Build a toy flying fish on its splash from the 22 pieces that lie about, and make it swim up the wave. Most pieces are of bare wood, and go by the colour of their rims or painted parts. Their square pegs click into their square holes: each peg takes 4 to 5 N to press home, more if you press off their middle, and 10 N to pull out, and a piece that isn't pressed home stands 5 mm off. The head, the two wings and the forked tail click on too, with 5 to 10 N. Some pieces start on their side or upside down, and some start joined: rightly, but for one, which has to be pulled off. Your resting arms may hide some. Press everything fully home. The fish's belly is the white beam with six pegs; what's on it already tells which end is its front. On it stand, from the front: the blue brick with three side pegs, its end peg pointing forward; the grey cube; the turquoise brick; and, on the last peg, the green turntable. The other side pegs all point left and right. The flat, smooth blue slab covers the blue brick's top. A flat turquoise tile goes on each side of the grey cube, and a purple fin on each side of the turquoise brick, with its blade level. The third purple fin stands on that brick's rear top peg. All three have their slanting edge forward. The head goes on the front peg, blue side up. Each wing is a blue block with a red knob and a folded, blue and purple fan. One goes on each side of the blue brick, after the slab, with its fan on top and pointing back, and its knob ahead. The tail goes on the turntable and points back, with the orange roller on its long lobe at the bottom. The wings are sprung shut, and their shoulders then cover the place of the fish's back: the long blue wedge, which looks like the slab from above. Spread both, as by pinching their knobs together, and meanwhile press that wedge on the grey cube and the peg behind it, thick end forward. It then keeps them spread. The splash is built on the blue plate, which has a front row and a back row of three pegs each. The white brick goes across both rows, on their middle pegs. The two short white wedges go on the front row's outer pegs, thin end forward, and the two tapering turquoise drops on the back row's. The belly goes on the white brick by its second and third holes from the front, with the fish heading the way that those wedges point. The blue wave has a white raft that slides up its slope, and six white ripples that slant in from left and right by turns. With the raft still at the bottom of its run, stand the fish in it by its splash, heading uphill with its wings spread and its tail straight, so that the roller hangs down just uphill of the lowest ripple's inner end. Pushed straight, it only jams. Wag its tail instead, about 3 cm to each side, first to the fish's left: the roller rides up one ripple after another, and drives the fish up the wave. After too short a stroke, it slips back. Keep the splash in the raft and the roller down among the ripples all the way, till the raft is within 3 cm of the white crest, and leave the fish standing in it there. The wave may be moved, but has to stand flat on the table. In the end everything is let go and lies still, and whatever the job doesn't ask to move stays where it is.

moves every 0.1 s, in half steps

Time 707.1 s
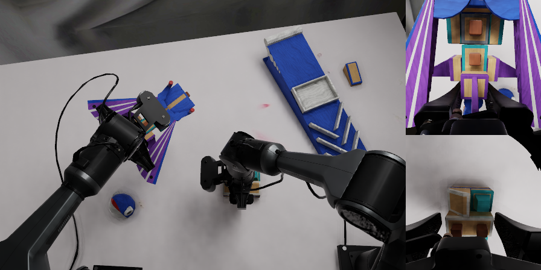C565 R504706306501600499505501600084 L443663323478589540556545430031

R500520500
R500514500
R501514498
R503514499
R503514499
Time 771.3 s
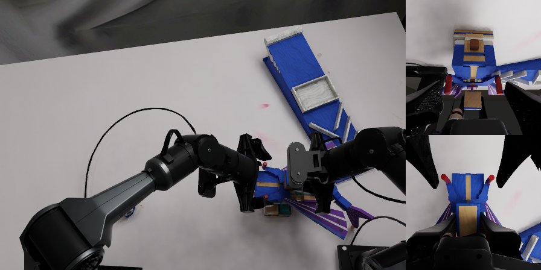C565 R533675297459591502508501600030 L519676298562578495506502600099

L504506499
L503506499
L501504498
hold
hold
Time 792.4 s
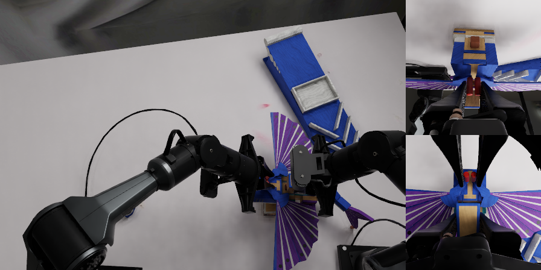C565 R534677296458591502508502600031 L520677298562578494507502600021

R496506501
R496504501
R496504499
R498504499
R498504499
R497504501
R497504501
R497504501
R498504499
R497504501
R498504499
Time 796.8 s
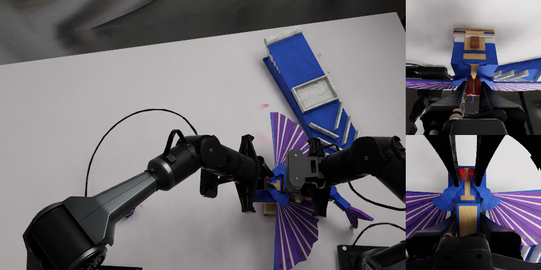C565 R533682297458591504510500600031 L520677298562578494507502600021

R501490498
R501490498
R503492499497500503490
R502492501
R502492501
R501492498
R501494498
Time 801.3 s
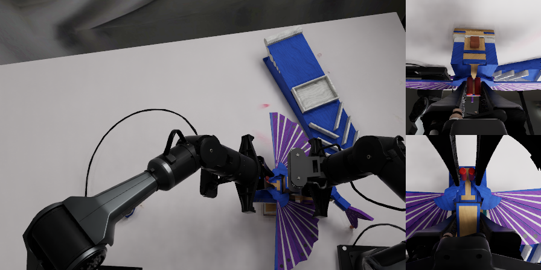C565 R533682297456590503510502599031 L520677298562578494507502600021

R501506498
R501506498
R501506498
R501506498
R501506498
R501506498
R501504498
R501504498
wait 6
R499496497
R499490497
R499492497
R499494497
R496496499
R497498497
R497500497
R497502497
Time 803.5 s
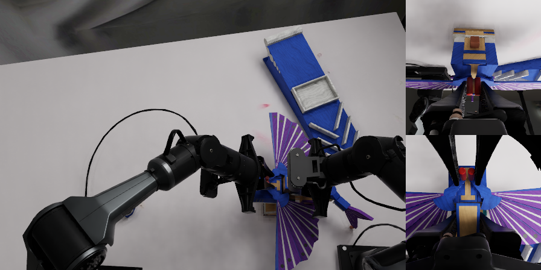C565 R533682297457590503510501599031 L520677298562578494507502600021

R497502497
R499502497
R499502497
R499502496
hold
hold
hold
R499502496
R499502497
R499502497
R499502497
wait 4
R499496497503498499490
R499490497
R499492496
R498494495
R496494494
R494496492
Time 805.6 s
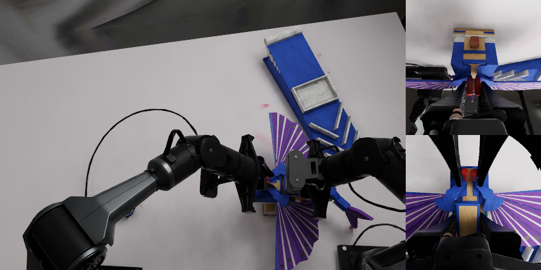C565 R532682296457590503509501600031 L520677298562578494507502600021

R498498495
R499498497
R502498501
R503498503
R504498501
R502496501
hold
hold
R502498501
R502498501
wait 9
R502492501
R503486503
R502488505
R503490510
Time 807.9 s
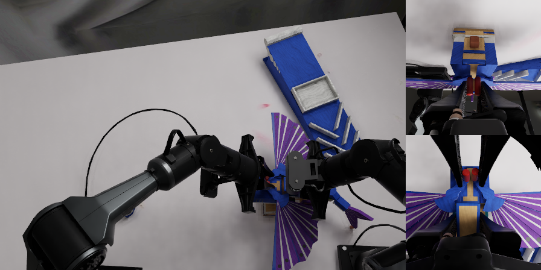C565 R532683296457590503510501600031 L520677298562578494507501600021

R502490511
R504494514
R504496514
R502498513
R500498511
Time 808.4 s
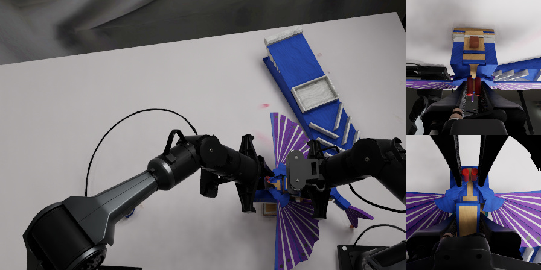C565 R532683296456590503509501600031 L520677298563578494507502600021

R500498506
R500498506
R501500504
R501498504
R501498504
R501498504
R501500504
R501500504
R501498504
R501498504
R501498504
R501500504
R501500504
R501498504
R499494504
R499488502
R500488506
R502490513
R501492515
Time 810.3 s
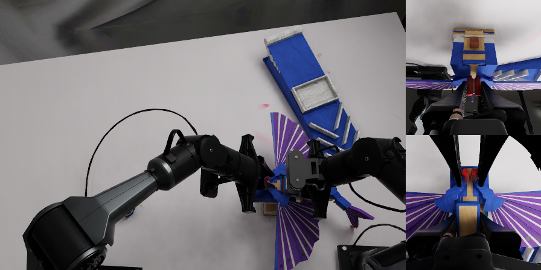C565 R532682296457590503509502600031 L520677298563578494507502600021

R502494520
R502498518
R501498515
R501498509
R501500504
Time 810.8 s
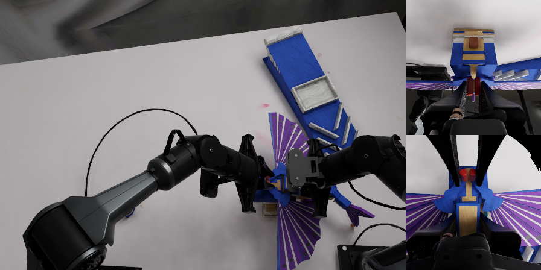C565 R532683297457590502509502600031 L520677298562578494507502600021

R501500504
R501500504
R501500504
R501500504
R501500504
R501500504
R501500504
R501498504
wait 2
R499494502
R499488502
R499482502
R501478503
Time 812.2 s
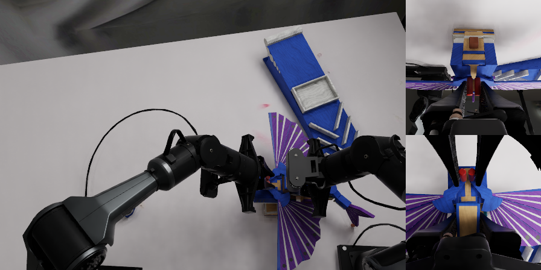C565 R533683297457590502509502600031 L520677298562578494507502600021

R501478503
R499480504
R499482504
R499482504
R499482504
R497482503
R497484503
R497484503
R497482503
R497482503
R497484503
R497484503
R497484503
R497490503503496503490
R497494501503494503490
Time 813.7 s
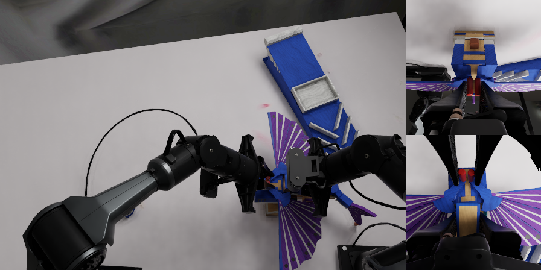C565 R533682297458590503509501600031 L520677298562578494507502600021

R498500499503494503490
R498502499501494503490
R499504497
R497506497
R497508497
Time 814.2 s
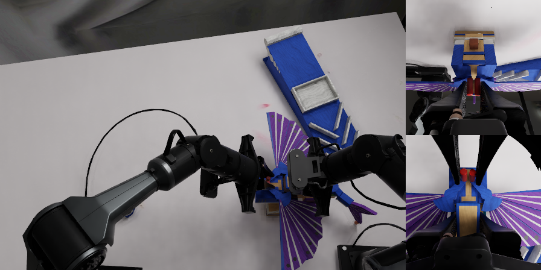C565 R533682298457590503505499600031 L520677298562578494507502600021

R498512495
R498510495
R498508495
R498506495
R498506495
R498506495
R498506495
R498506495
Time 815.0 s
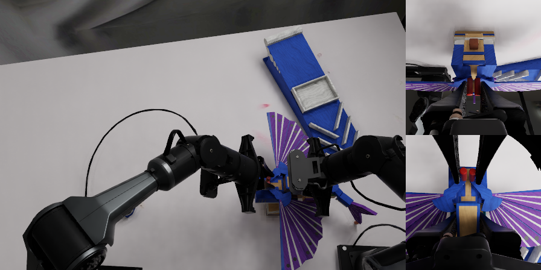C565 R533683298457590503505499600031 L520677298562578494507502600021

R498506495
R497504497
R497502497
R497500497
R497500497
R497500497
R497500497
R497500497
R497500497
R497500497
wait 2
R499502497
R499506497
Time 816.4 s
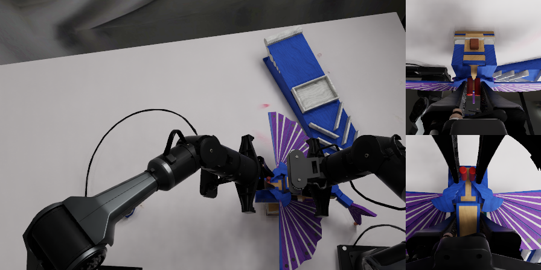C565 R533684298457590502505500600031 L520677298562578494507502600021

R499508497
R498508499
R498506499
R499506497
R499506497
R499504497
R501504498
R499504497
R499504497
R499504497
R501504498
R501504498
R498504499
R498504499
R501504498
R501508498
R501512496
R502514494
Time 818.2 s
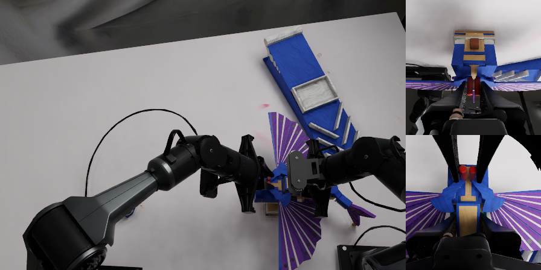C565 R533685297456590503506500600031 L520677298562578494507502600021

R502516494497500497490
R505518493
R505520491
R505520491
R506522489498498495490
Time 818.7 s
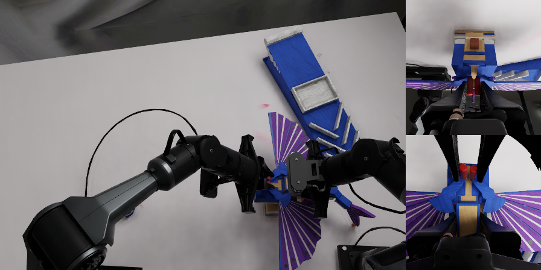C565 R533686297456590504506499600031 L520677298562578494507502600021

R506522489496498494490
R508522490496498494490
R510520491496498494490
R510516491496498494490
R510516491496498494490
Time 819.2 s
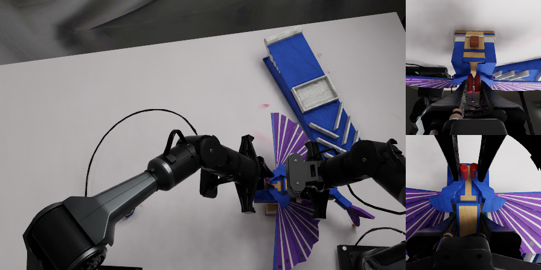C565 R533686297456590504506499600031 L520677298562578494507502600021

R510518491496498494490
R510518491496498494490
R510516491496498494490
R510516491496498494490
R510516491496498494490
R510518491496498494490
R510516491496498494490
R510516491496498494490
R510518491496498494490
R510518491496498494490
R506510494498498495490
R503504497499500497490
R500498500
R497492501500500500490
R497494501 L500500500500498500539
R499496502 L500500500500498500539
L500500500500500500525
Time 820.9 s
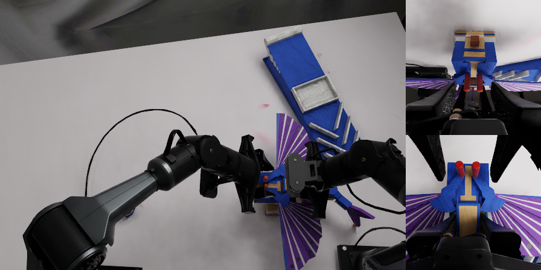C565 R533686297456590503506499600031 L520677298562578494507502600056

L500500500500500500505
hold
R499498504
hold
L485484501
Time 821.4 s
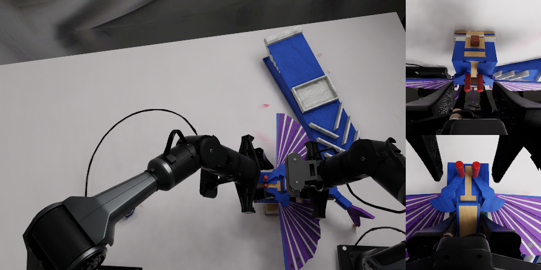C565 R532687297456590503506500600031 L520677298562578494507502600059

L472468501
L463454502
L457452502
L461472503505506504528
L467490503510512508528
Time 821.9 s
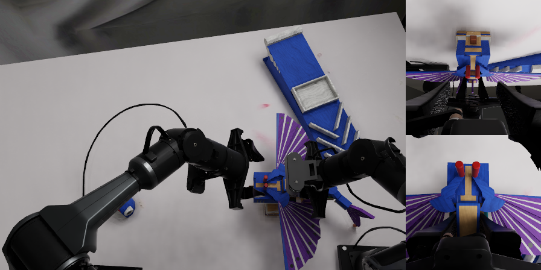C565 R532687297457590503506500600030 L514669299562578495508500600079

L462506506517522512514
L455514507522532516500
L448518509526536517500
L445518511528538518500
L446520509526540517500
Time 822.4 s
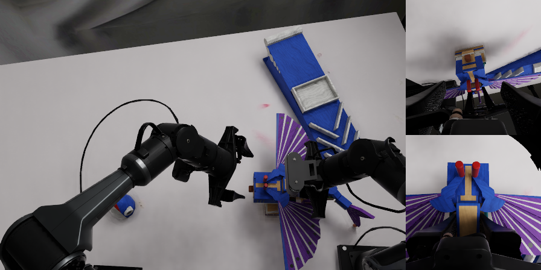C565 R532687297457590503506500600030 L505672301553585495530487595086

L443524505523542519500
L441526505521542520500
L440528502519542519500
L438528502519542519500
L438528502517544519500
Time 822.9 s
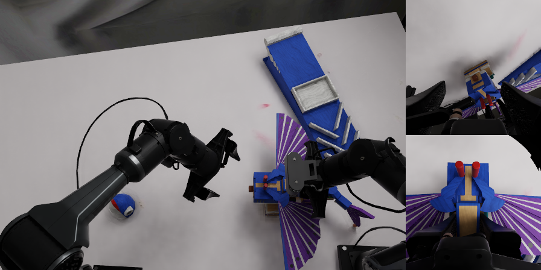C565 R532687297457590503506500600031 L496676302543590494554479581086

L441526500515542518500
L448524499511536517500
L455520497510530514500
L469514498505520510500
L473512497504516508500
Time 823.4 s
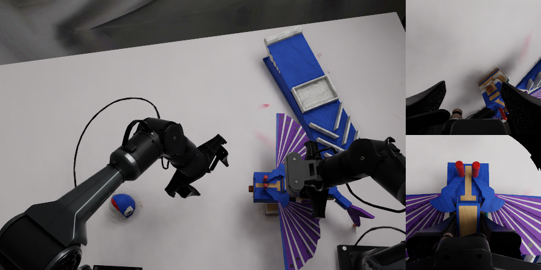C565 R532687297457590503506500600031 L487680303533594494574479564086

L473510497504516508500
L473512497504516508500
L474512495501516509500
L474512495501514509500
L474512495502514507500
